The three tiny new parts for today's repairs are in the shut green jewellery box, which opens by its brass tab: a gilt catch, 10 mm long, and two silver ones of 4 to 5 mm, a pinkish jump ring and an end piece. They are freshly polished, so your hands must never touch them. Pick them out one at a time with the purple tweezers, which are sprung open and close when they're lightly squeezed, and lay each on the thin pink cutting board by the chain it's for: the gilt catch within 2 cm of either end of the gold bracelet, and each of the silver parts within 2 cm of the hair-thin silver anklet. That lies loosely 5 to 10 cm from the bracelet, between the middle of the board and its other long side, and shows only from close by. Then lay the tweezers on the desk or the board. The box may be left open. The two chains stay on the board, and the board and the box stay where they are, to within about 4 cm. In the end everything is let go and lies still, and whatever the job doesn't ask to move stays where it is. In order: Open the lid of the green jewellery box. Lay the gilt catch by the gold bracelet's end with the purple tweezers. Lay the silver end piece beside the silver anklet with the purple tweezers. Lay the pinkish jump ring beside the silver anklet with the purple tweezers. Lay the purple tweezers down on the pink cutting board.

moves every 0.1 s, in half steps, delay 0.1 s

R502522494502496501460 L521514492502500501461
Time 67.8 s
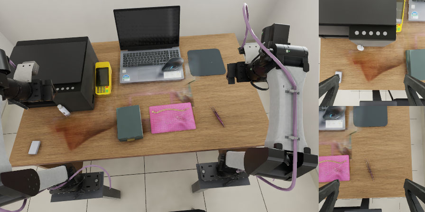C562 R573640357498588548600499505090 L393643340496589545600499509090

R501544488502492501460 L540526483504500501461
R501584475506484502460 L577548466510498501478
R502600471512476503475 L598554458518494503500
R500610473515470504485 L607562456522490502500
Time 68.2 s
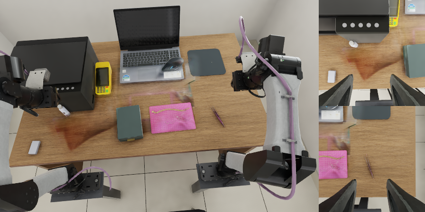C562 R574654351495589544600500509029 L406652334499589545600500504051

R497606480520466504500 L602560463524482503500
R495606488524464505500 L596562470527476502500
R497606489524462503500 L593564473527472502500
R495606494524464503500 L589564474529466500500
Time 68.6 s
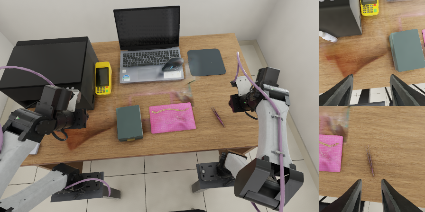C562 R575673345488589545598503520027 L425664325500586550600502497051

R494608500525464501500 L588560476530464498500
R493598510525470501500 L590558476532462497500
R494586519523476500500 L594562477532462497500
R497556526521482500500 L597564476533466495500
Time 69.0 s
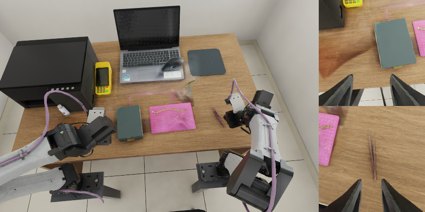C562 R574694340480587546595505532027 L444676317496582557600506499051

R498532527519488499500 L599562475534468491500
R500506523516492501500 L589572482535472487500
R497496518512494501500 L580584490535476487500
R495496509507496504500 L554588509535480487500
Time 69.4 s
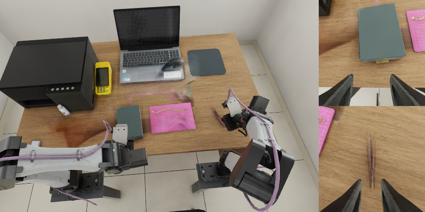C562 R575701343479584550593501537027 L460692310488575564599510507051

R491498504505496506500 L527590522532484489500
R490500499502498507500 L507564527528490491500
R490500499502498507500 L503540524523494494500
R490502497 L506510521517496492500
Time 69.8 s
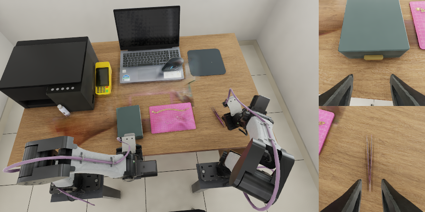C562 R575700344479583552593500538027 L464708310486569571599506514051

R492502498 L502498515513498498500
R496502499 L492494512512498503500
L486494511510498507500
L483494510508498509500
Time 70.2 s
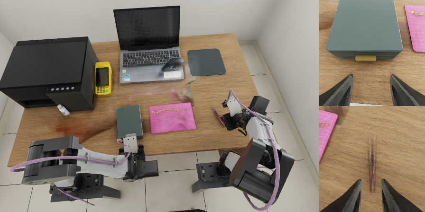C562 R574700344477582552592502538027 L467709311489567573599499515051

L481496509507500510500
L481496507507500510500
L484498506505500510500
L489498503502500507500
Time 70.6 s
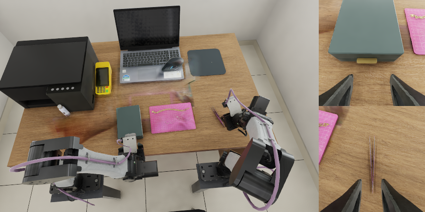C562 R574700344477582552592502538027 L466708312488565575599500515051

L492498500
L494500498
L496500499
hold
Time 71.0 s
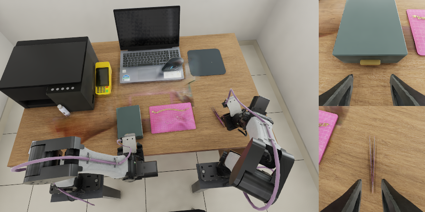C562 R574700344477582552592502538027 L465708312486564576599503515051

hold
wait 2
R498520506 L500502508
R497536510 L498504514
R497542512 L497506516
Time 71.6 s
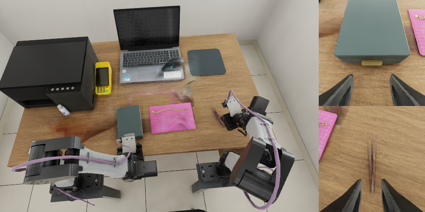C562 R574702344476582552592502538027 L464709313485564575599504516051

R499534516 L506508516
R504522522506500495500 L513508514499504496500
R506518521506500495500 L515508513500504494500
R505516518506500495500 L516508511499506496500
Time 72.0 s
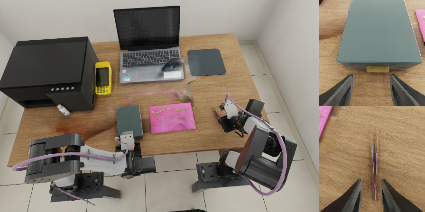C562 R573709344475583551592504539027 L462710316484564575598504517051

R504510514504500495500 L515508506501506496500
R503510511 L514508508
R504510509 L514510510
R502514507 L511512512
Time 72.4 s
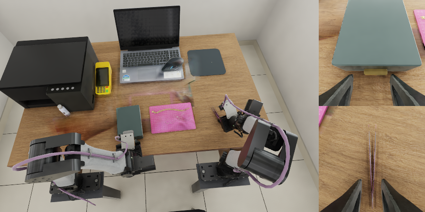C562 R573711346475582552592503539027 L462711317485564575599503516051

R501514504 L509510511
R503512505 L510510509
R505506506 L511508505
R503504503 L510506503
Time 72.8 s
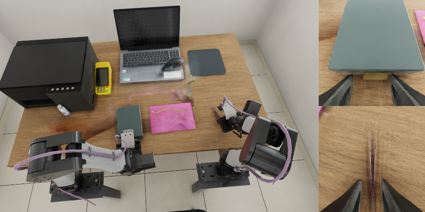C562 R573713346475582552592503539027 L462712318485564575599503516051

R503500503 L510506501
L508504500
L508504500
L508504500
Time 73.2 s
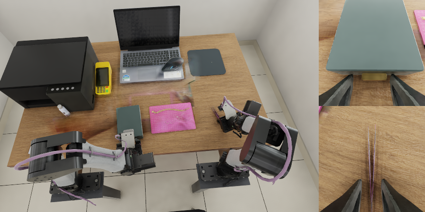C562 R573713346476582552592502539027 L463712318486564576599503516051

L506504500
L504502499
hold
hold
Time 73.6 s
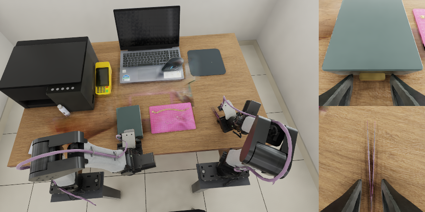C562 R573713346477582552592502539027 L463712319487564576599503515051

hold
hold
L500500500498500499495
L500498500498500499495
L500500500498500499494
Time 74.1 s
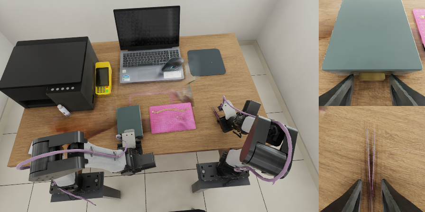C562 R573713346477583551592502538027 L463712319487564576599503515048

L500500500498500499494
L500498500498500499494
L502500501498498499494
L502500501498498499494
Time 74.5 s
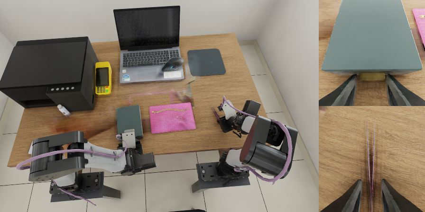C562 R573713346477583551592502538027 L463712319487564576599503515039

L502500501499498498494
L501500498499498498494
L500500500498498499495
L500500500500500500495
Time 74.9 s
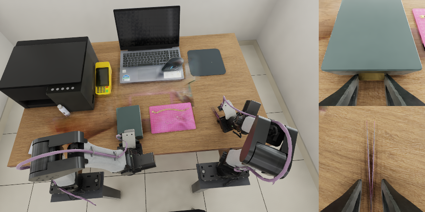C562 R573713346477583552592502538027 L463712319487564576599503515035

L500500500500500500495
L501498498500500500507
hold
L501486498490500497500
L501472498482500497500
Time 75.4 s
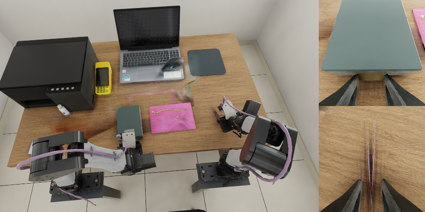C562 R573713346477583552592502538027 L463712319487564575599503515035

L501444502462500493500
L501424504450500492500
L499410512438504492500
L497408512431508494500
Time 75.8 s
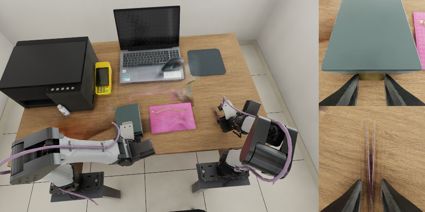C562 R573713346477583552592502538027 L464704320488578562598500519035

L493412517426512495500
L492416519424516495500
L491424522425518493500
L493436523423520494500
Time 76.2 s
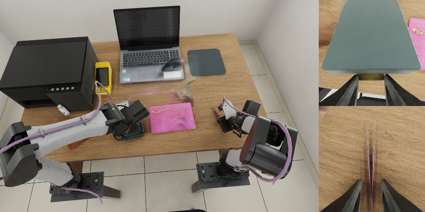C562 R573713346477583552592502538027 L462685329494596528597499523035

L496456515431520494500
L497466510440520493500
L499480496454518493500
L500488487462516495500
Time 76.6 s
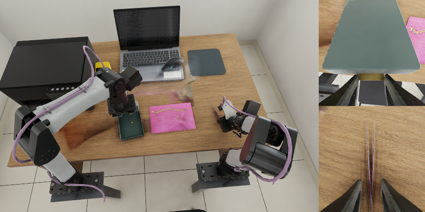C562 R573713346477583552592502538027 L461678337498600503598501521035

L502498478473514498500
L503502476480512498500
L503504476485510500500
L504504480489508501500
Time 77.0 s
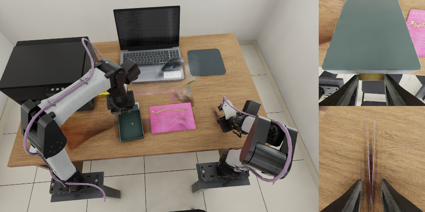C562 R573713346477583552592502538027 L461677336500600493599501517035

L502506486492506500500
L503506488492506500500
L503506490494506500500
L502506492496504501500
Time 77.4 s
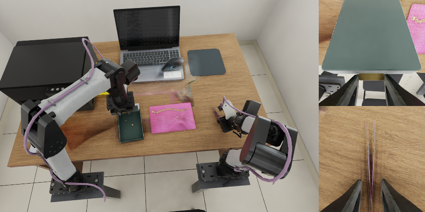C562 R573713346477583552592502538027 L461677335500600491599502516035

L502504494
L501504498
hold
hold
R500500500500500500481 L498502499499500502526
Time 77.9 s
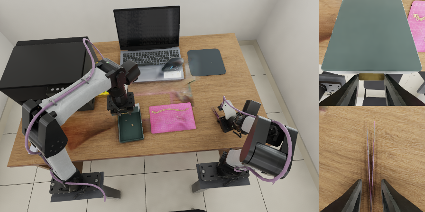C562 R573713346477583552592502538027 L461677335500599490599502515035

R500500500500500500481 L498502499499500502526
R500500500500500500490 L501500502500500500515
L502498507
L504498507
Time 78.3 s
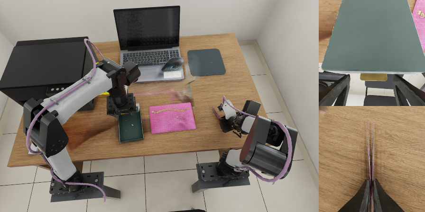C562 R573713346477582552592502538005 L461678334498599487599504514060

L504498507
L505498489507500498500
L506498471511498499500
L508510459529498502500
L507512460547498503500
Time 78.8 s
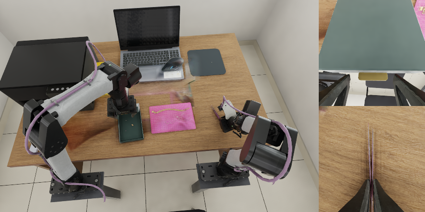C562 R573713346477582552592502538005 L461680329497599488599505512060

L504516485570494504500
L504520514584492504500
L503522547591488503500
L505520570595488503500
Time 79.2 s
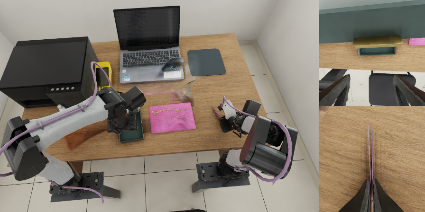C562 R573713346477582552592502538005 L461685321491598517599507508060

L503506590590486499500
L501490598582488497500
L501462602562490493500
L501444602546492491500
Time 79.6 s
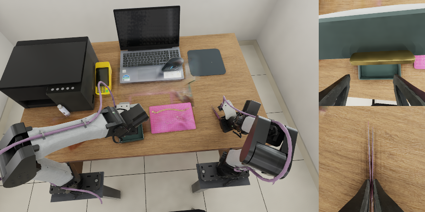C562 R573713346477582552592502538005 L460690329487589544599509511060

L495430611536494492500
L491422622531496494500
L493430631526500497500
L492444635519502499500
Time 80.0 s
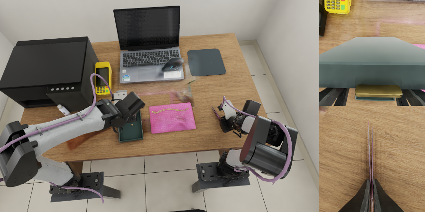C562 R573713346477582552592502538005 L458684343488583554599504515060

L490468635510502501500
L491480633505504497500
L494494619503506497500
L498500608502506494500
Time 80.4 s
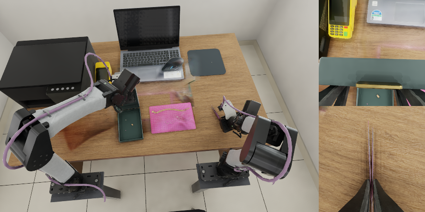C562 R573713346477582552592502538005 L455681363486583554598506517060

L503502582504506495500
L508500565506506493500
L509492542508504494500
L509486532510502495500
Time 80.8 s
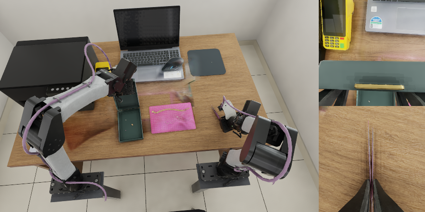C562 R573713346477582552592502538005 L454684373487585551599506515060

L513474506512508493500
L516468482515514492500
L510464438517530490500
L505456406520544487500
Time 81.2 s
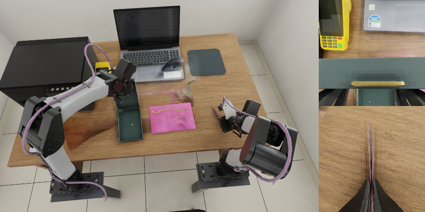C562 R573713346477582552592502538005 L453685370489585551599506511060

L489462407525558484500
L477474429528566481500
L466494446528570483500
L459502455528574483500
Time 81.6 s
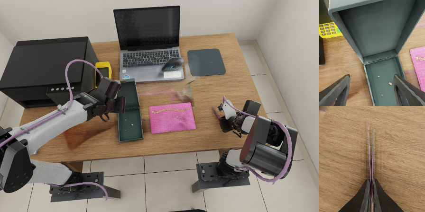C562 R573713346477582552592502538005 L446685350510583554598500482060

L463500454530578484500
L468496451532584482500
L472498446532586482500
L473500442532590482500
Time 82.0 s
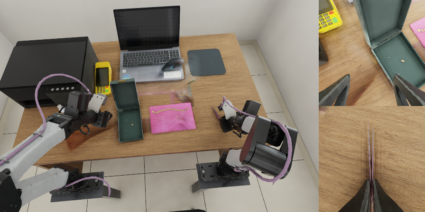C562 R573713346477582552592502538005 L434690341532579552589495454060

L473504434532592484500
L472510423532596484500
L480512419529592486500
L488512419527586485500
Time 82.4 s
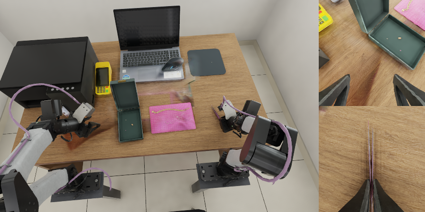C562 R573713346477582552592502538005 L424693333551574545571494430060

L500492442529570486500
L506478466531554488500
L513476483528536491500
L513478491521522494500
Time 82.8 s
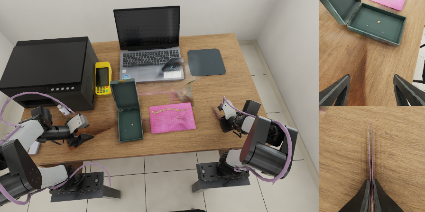C562 R573713346477582552592502538005 L421697324566569531547495412060

L511480497514510494500
L508482502510504493500
L507482504509502492500
L507482506509500492500
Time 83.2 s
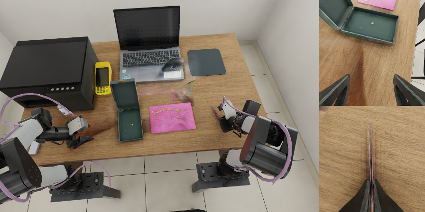C562 R573713346477582552592502538005 L422696323568567529540499408060

L505486506506500493500
L503490505506498495500
L501492504
L499496502
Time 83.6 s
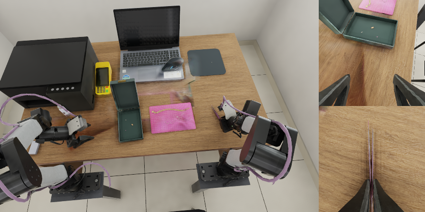C562 R573713346477582552592502538005 L423694323570564531540500408060

hold
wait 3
R503492505504500499500
R504484509507500496500
R501472504514500494500
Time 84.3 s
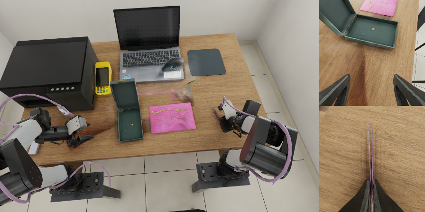C562 R573713346477582552592501538005 L423694324570564532540501409060

R499462498519500493500
R487454488510500495500
R474456476498498499500
R436454463483492501500
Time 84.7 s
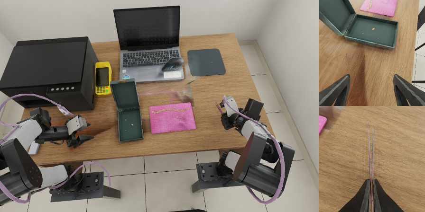C562 R574703349481576562592490539005 L423694324570564532540501409060

R410444459475490499500
R389446453470490495500
R387462444465496492500
R392484441460502488500
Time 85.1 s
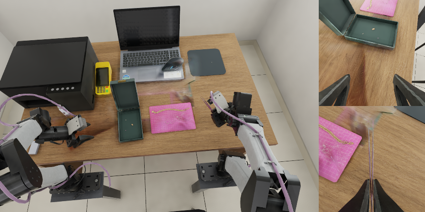C562 R555690347473577557584490554005 L423694324570564532540501409060

R399494446461504484500
R402494457466508482500
R401494467471508479500
R398498472475506478500
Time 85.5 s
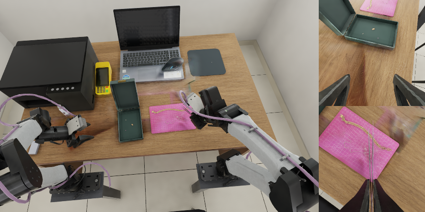C562 R532686338471587539575496566005 L423694324570564532540501409060

R395496480479504479500
R392504483482502482500
R388510484482500482500
R386524483482498482500
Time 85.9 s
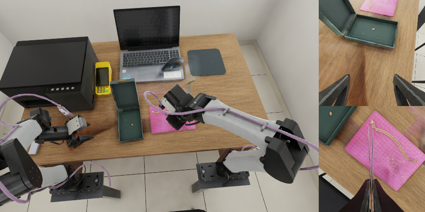C562 R509685334475593526569499573005 L423694324570564532540501409060

R384532483483494480500
R404550487486496483500
R424564488488496484500
R463562491491500487500
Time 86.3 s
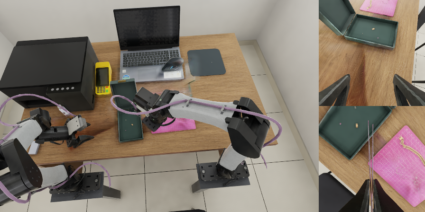C562 R487691331480597515563500578005 L423694324570564532540501409060

R484552499496502493500
R497530503
R501520504
R506520502499504496500
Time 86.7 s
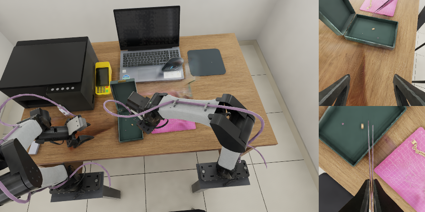C562 R484695331481597514562501578005 L423694324570564532540501409060

R511520499498504493500
R511522499498502493500
R511522499498502493500
R511520499498502493500
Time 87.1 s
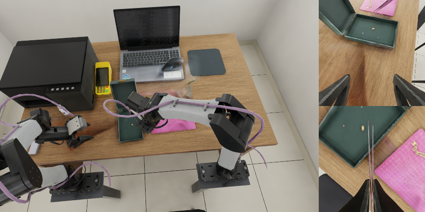C562 R484695331481597514563501578005 L423694323570564532540501409060

R511516499500502494500
R511510499
R506506500
hold
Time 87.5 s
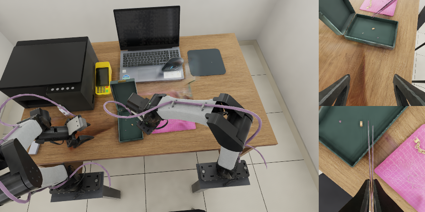C562 R485697330483598513563501578005 L423694323570564532540501409060

hold
hold
R495512496
R490520493
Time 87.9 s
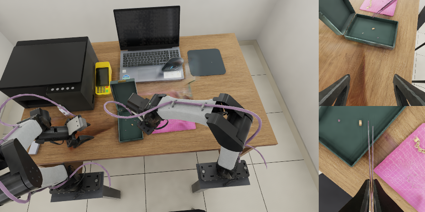C562 R485697330483598513563500577005 L423694323570564532540501409060

R488524490
R486522492
R485514494
R485512494
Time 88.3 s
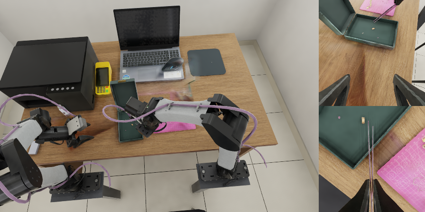C562 R483701328484598513563500578005 L423694323570564532540501409060

R487512494
R487512494
R491510495501500502500
R493508496
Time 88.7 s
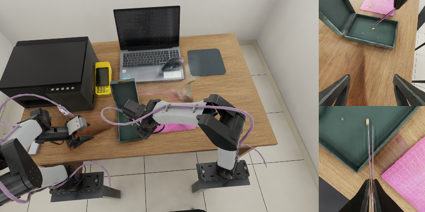C562 R481703327484598513563500578005 L423694323570564532540501409060

R493506496
R494502498
R496502499
hold
